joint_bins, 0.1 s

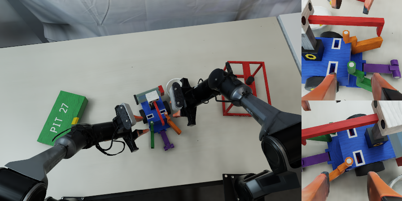R joints 15 97 -56 44 53 -101, 282 -96 120, 2 56 -83, 100 -2 1, 36. L joints -19 95 -33 78 -39 -43, 241 23 105, 23 -78 -59, -96 -28 0, 36. Camera 9 -5 867, 39 -1 -92, -12 -99 -4

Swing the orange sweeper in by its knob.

128 128 128 128 128 128 93 128 128 128 128 128 129 93
